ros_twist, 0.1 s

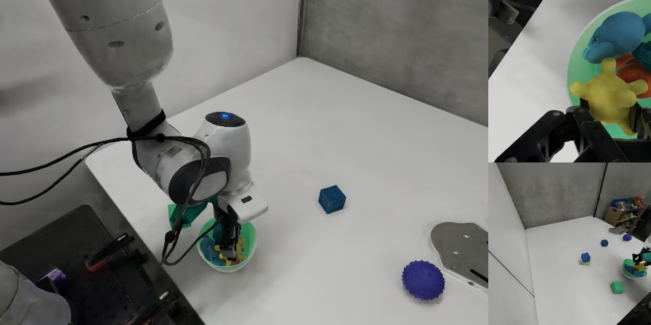R 394 -94 95, -12 -9 -99, 78 61 -14, 39. Camera 174 -404 728, 48 55 -68, 73 -68 -4

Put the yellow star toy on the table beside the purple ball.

twist: {linear: {x: 0.001, y: -0.001, z: 0.007}, angular: {x: 0.00, y: 0.00, z: 0.00}}
gripper: {position: 0.000}
